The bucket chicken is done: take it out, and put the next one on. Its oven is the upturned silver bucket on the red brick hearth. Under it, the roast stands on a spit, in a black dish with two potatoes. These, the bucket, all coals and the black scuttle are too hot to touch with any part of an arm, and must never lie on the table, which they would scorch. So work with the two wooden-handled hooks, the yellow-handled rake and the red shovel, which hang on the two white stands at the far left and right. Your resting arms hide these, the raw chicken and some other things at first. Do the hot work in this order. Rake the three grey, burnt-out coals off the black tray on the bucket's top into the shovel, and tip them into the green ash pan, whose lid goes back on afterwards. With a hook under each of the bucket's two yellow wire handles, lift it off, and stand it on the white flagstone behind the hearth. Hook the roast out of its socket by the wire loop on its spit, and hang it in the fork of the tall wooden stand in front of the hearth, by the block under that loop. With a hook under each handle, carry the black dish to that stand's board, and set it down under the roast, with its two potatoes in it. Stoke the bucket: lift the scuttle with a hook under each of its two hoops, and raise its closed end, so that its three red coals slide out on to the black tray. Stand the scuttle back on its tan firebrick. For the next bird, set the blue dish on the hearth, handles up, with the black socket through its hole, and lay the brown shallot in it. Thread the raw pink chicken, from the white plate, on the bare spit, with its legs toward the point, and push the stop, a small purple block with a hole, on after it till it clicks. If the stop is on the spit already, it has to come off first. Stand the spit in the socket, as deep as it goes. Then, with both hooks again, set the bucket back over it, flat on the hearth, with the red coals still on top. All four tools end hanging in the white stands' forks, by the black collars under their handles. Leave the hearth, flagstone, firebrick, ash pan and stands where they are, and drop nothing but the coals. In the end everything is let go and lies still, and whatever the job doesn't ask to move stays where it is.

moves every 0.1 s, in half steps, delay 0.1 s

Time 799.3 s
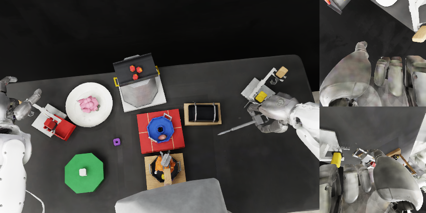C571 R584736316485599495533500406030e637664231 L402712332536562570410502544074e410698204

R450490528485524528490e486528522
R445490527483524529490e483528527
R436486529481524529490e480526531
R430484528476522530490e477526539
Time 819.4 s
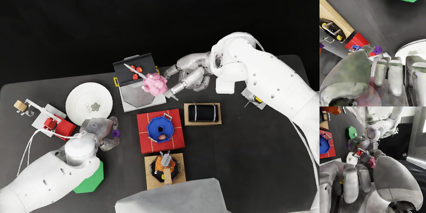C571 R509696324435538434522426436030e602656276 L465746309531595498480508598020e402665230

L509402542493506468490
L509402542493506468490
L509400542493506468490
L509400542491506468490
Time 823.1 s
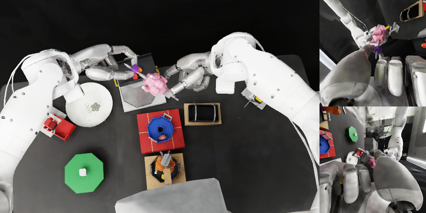C571 R509696324435538434521426436030e602656276 L485681333588540475512533594020e412656245

L507506497
L507504497
L505504497
L505504497
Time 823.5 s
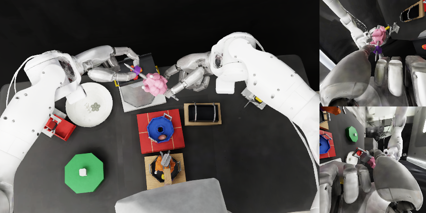C571 R509696324435538434521426436030e602656276 L486681333588540475512533594020e412656245

L507506497
L507506497
L505504497
L505504497
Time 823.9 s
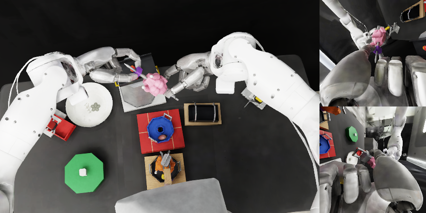C571 R509696324435538434521426436030e602656276 L487682332588540475512532594020e412657245

L507506497
L507506497
L504504499
hold
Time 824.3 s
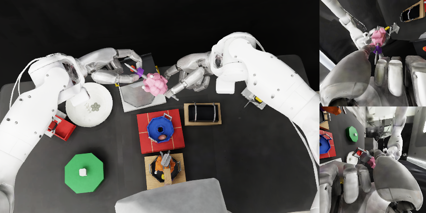C571 R509696324435538434521426436030e602656276 L488683332588540475512532594020e412657245

hold
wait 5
L500502498498502500529
L500502498498502500529
L502500498500500500520
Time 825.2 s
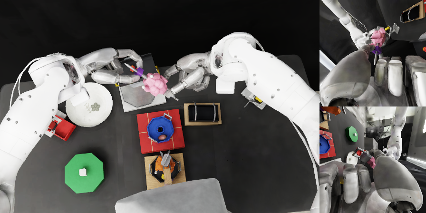C571 R509696324435538434522426436030e602656276 L488683332588539474513533594033e412657245

hold
hold
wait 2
L480486509
L460470517
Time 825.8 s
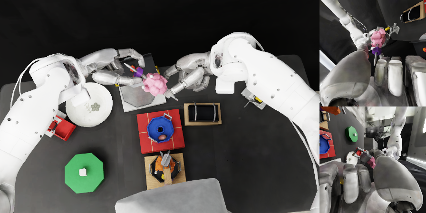C571 R509696324435538434522426436030e602656276 L487682333588539474512533593045e412656245

L456462521
L458462521
L476478512
L496494501
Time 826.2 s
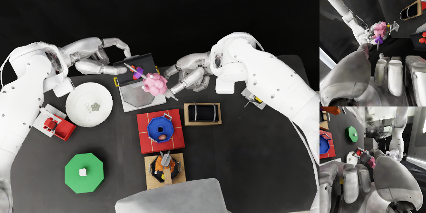C571 R509696324435538434522426436030e602656276 L479675336588539475512533594045e413654246

hold
hold
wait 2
L500504500e500504500
L501514496500500498500e497516495
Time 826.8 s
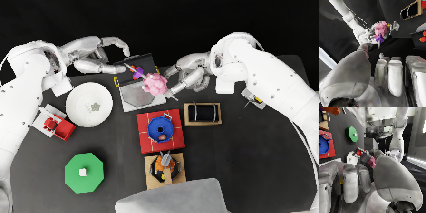C571 R509696324435538434522426436030e602656276 L479675336588539474513533594045e413655245

L501528492501498494500e492532488
L500540488503496492500e489548482
L497548483503494492500e486558473
L489554480503492492500e484566463
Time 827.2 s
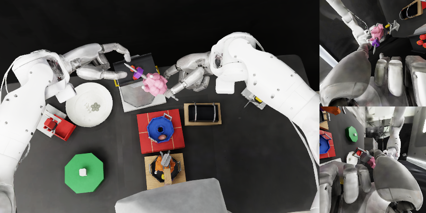C571 R509696324435538434522426436030e602656276 L479683334591536477512530595045e411664241

L479556478507488493500e484570453
L468556476509484494500e482570442
L458556474511480498500e483566434
L448552473512478502500e484558428
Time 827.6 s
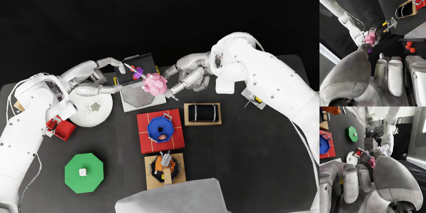C571 R509696324435538434522426436030e602656276 L474693330594533488504524597045e408676232

L438548471511478504500e485550424
L434544470513478508500e487540423
L432538470512478512500e487530425
L433528468512478514500e488518427
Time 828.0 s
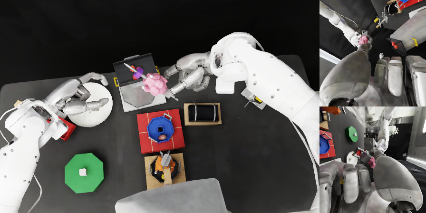C571 R509696324435538434522426436030e602656276 L459702323592539510484512598045e405686215

L438522469511480516500e489510433
L446518472511484516500e492504444
L457514476508488514500e493502456
L471508483506492511500e495500469
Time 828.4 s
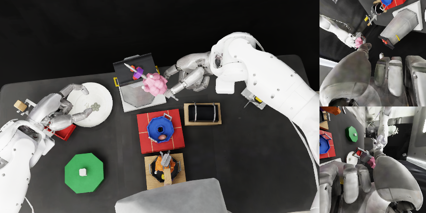C571 R509696324435538434522426436030e602656276 L448706318585548524472502596045e403688204

L483504491503496507500e497498483
L492502497e499498494
hold
hold
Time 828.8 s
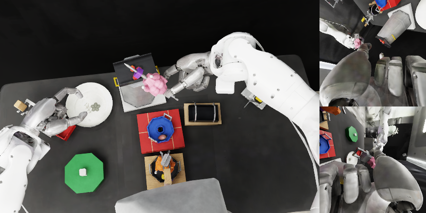C571 R509696324435538434522426436030e602656276 L446706317583550526470500595045e402688200

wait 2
R498498500498500502490e500502500
R488490498495504507490e500504500
R475478494491508517490e505510497
R467466494485514526490e505516495
R462456497480518531490e507520493
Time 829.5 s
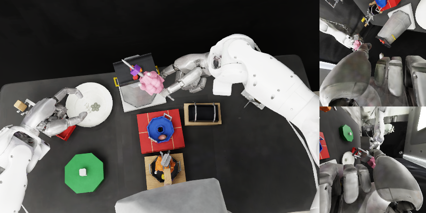C571 R505692323429529436525425439030e603658275 L446706316583550526470500595045e402688200

R463448502476522534490e508524491
R465440504471524540490e510528490
R472436509466528541490e512530488
R480434519460532542490e513532486
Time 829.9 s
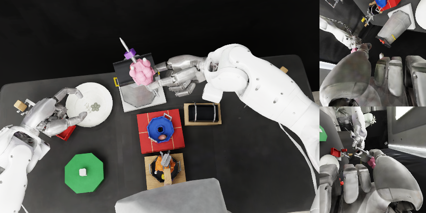C571 R497681323416495447537422449030e605663273 L446706316583550526470500595045e402688200

R491440527454534541490e513532484
R503448531451532538490e515534482
R513458533445532533490e516534478
R520472534442532530490e516532476
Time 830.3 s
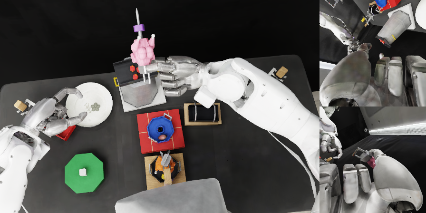C571 R495668328413456477549420466030e608669270 L446706316583550526470500595045e402688200

R527490533441528526490e517532475
R530504528437524521490e517530475
R529518517436520517490e517528473
R527528507439516514490e517526473
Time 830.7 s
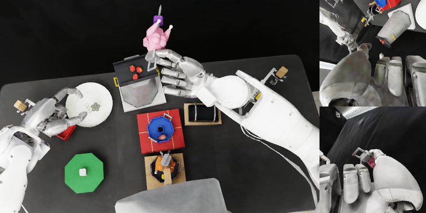C571 R500665334422440519560420492030e611676264 L446706316583550526470500595045e402688200

R523536496441512510490e515524472
R519540485444506506490e515522472
R515540474446502505490e515520474
R510538467451498504490e512516476
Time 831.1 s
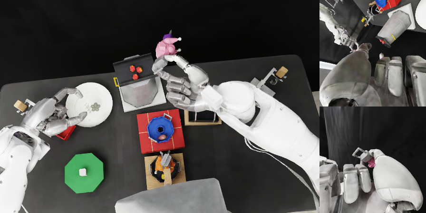C571 R504671332428450549565427521030e614681259 L446706316583550526470500595045e402688200

R507534463457496501490e512514478
R505528462464494500490e512510480
R505524462469494501490e509508483
R504518468476494500490e507508485
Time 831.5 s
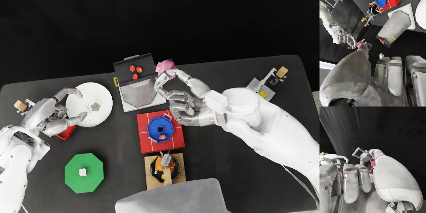C571 R506678324427467559564438544030e617683254 L446706316583550526470500595045e402688200

R502512476482496499490e504506490
R500506486490498500490e503502494
R501502496e500500498
R500500500
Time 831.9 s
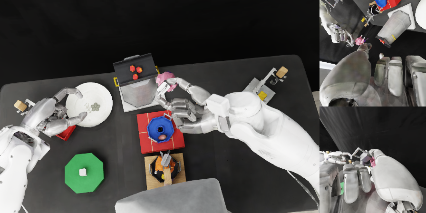C571 R506680320425474561563442553030e618684253 L446706316583550526470500595045e402688200

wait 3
R496526497487496502490e498504500
R491590492457492505490e490514498
R488652478425488509490e482526497
R488670463414488515490e479532494
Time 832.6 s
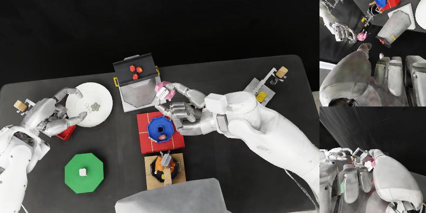C571 R505693319423486562562458567030e616686252 L446706316583550526470500595045e402688200

R493648460422492517490e479528494
R495594471447496511490e486518498
R498534487479498504490e494508499
R498504498
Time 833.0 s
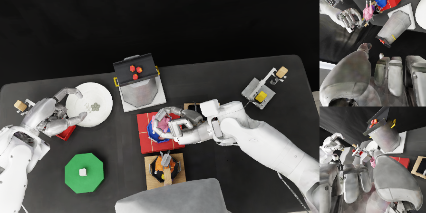C571 R504718313420508560560499580030e613691252 L446706316583550526470500595045e402688200

hold
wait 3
R500504498
R500508498
R500508500
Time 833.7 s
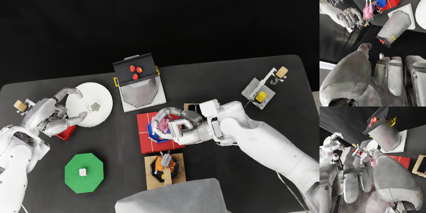C571 R504718313420508559559500580030e613691252 L446706316583550526470500595045e402688200

R500506500e504486511
R500504500e506482513
R501502504
R500506500
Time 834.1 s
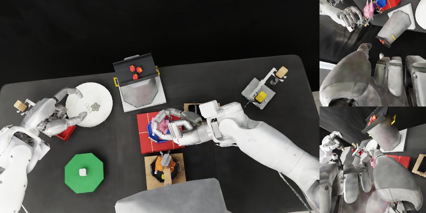C571 R504720313420508559559500580030e613690253 L446706316583550526470500595045e402688200

R500506500
R500508500
R500506500e503488509
R500506500e502486511
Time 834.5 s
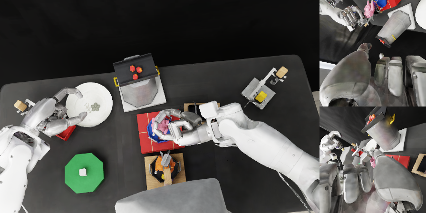C571 R504722312420508559559500580030e613690253 L446706316583550526470500595045e402688200

R501502504
R500506502
R500506500
R500506500
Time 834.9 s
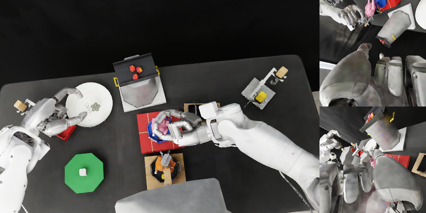C571 R504723313420508559559500580030e613688254 L446706316583550526470500595045e402688200

R500506500
R500506500
R500508500
R500508500e501492508
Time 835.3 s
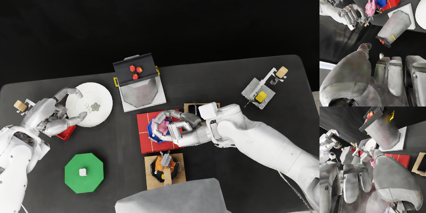C571 R504724313420508559559500580030e613689254 L446706316583550526470500595045e402688200

R500506500e501490508
R502502502
R500506502
R500508502
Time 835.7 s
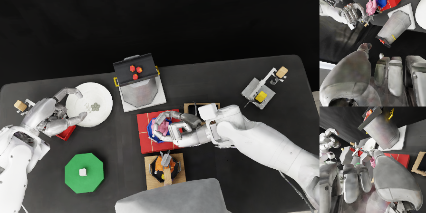C571 R504726312420508559559500580030e613688255 L446706316583550526470500595045e402688200

R500508500
R500506500
R500506500
R500506502
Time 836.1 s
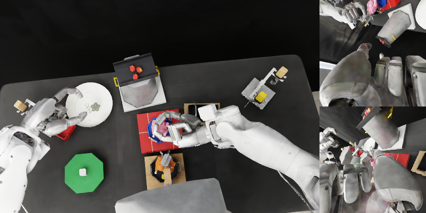C571 R504727312420508559559500580030e612688255 L446706316583550526470500595045e402688200

R500506502
R500508500
R500506500
R500506500
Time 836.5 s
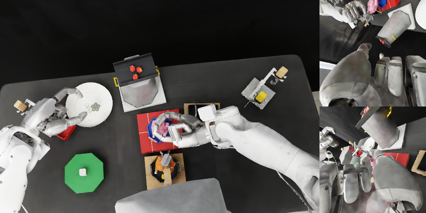C571 R504729313420508559559500580030e612689255 L446706316583550526470500595045e402688200

R500506500
R500508500
R500508502
R500508500
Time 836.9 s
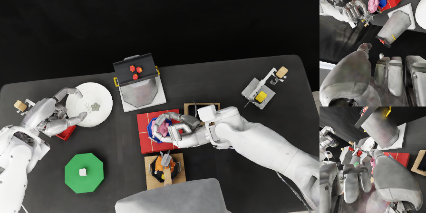C571 R504729313420507559560500580030e611689255 L446706316583550526470500595045e402688200

R500500500
hold
hold
hold
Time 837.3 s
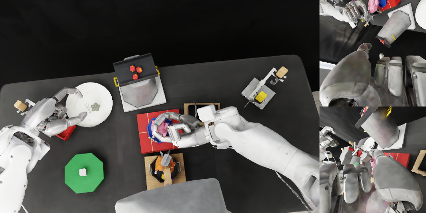C571 R503729313420507559559500580030e611689255 L446706316583550526470500595045e402688200

hold
R500502500500500502525
R500502500500500502525
R500502500500500500518
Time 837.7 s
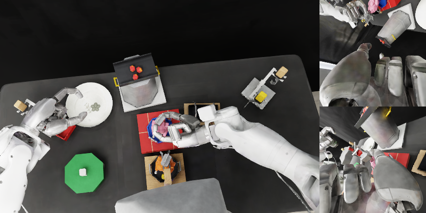C571 R504730313420507559560500580040e611689255 L446706316583550526470500595045e402688200

hold
hold
hold
hold
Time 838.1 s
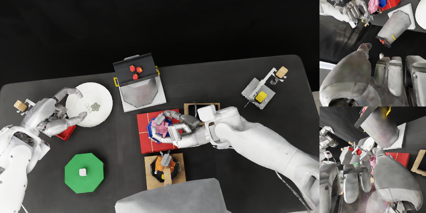C571 R504730313420507559560500580050e611689255 L446706316583550526470500595045e402688200

R507472495
R514446488
R524438492
R528438493
